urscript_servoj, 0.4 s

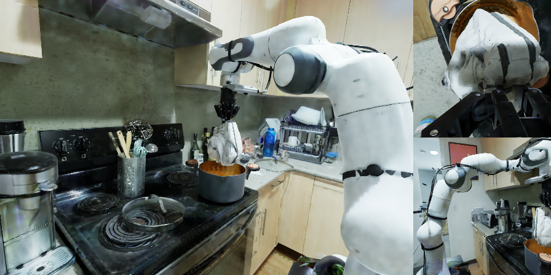R joints -16 20 -20 -70 7 90 -17, 563 -341 333, 1 1 -100, 32 95 2, 20. Camera 77 464 432, 58 -79 -17, -80 -60 6
servoj([-0.2821, 0.3456, -0.3432, -1.2293, 0.1141, 1.5774, -0.2903])
rq_move(197)

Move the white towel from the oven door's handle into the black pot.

servoj([-0.2921, 0.3954, -0.3495, -1.1202, 0.1141, 1.5034, -0.2794])
rq_move(255)
